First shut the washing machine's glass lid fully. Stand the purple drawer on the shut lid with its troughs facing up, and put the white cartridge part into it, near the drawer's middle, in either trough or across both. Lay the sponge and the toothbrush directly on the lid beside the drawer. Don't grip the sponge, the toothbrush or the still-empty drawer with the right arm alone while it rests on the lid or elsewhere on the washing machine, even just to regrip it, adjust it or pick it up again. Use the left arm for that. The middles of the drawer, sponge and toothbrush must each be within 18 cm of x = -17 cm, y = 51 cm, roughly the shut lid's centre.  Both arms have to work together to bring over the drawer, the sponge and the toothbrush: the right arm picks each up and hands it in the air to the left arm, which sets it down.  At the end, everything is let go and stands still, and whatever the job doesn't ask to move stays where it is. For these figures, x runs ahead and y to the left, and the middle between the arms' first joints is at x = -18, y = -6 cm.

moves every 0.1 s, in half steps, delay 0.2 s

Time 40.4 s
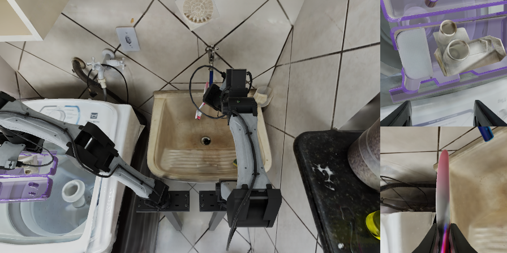C557 R503646374449556566575566502012 L362652327469595502406469517054

R356510453556414508490 L610488560491612491487
R379502449551424509490 L612492562493614491487
R414488459543444510490 L620490567497614494492
R437480467537458512490 L625486571502614496500
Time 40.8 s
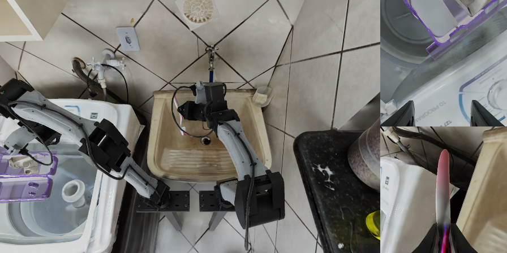C557 R480656367423546545564563544012 L378649337476596511427475563042

R462476480527474511490 L637484572508614499500
R475474489521482508490 L645482571512614499500
R483472494515488508490 L652482568518612500500
R484476494513490507490 L652484566520610498500
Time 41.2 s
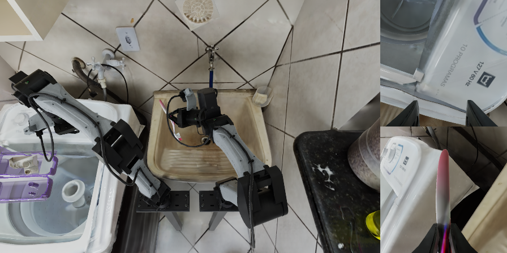C557 R474656363416539539555559559012 L398647348487597522471475592041

R487478493510492505490 L650486564524610498500
R487482493510492505490 L648486563528608499500
R489484493506492505490 L649486560532608499500
R494486495506496505490 L647482559538606502500
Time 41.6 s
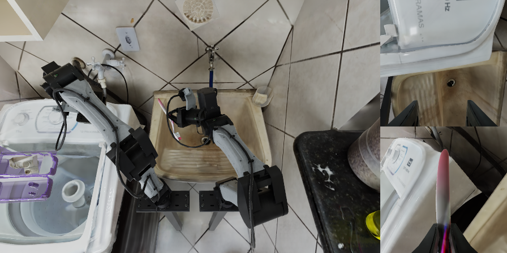C557 R473655363415537538553558562012 L422645358502594534522466592041

R498492498 L643478553542602502500
R500496498 L640476549544600501500
R500498498 L623476537542588498500
L608478529538578498500
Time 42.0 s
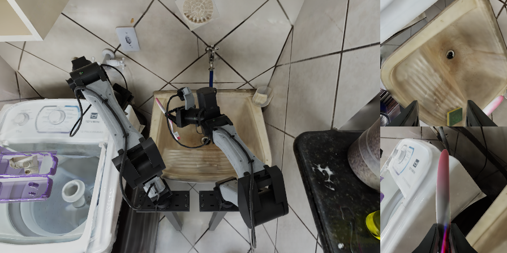C557 R472653363414534537550557565012 L445643365521588542563455563041

L580482520532558497500
L561482516526544497500
L539484512521528496500
L525486511515518495500
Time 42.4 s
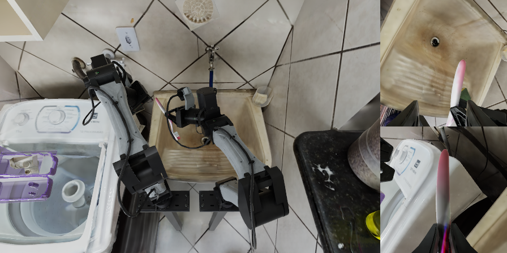C557 R472653362414534537550557565012 L459641367535583544579449535041

L517488510511512495500
L515490508509510495500
L515490508509510495500
L515490508509508495500
